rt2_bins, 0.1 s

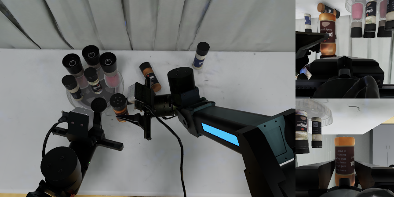R 388 84 150, -2 96 -27, -100 -2 1, 37. L 362 132 196, 96 -21 -21, 22 98 -1, 0. Camera 149 1 719, 44 2 -90, 3 -100 -1

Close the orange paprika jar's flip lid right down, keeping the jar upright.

0 128 128 128 128 128 128 198 127 130 134 128 128 128 255
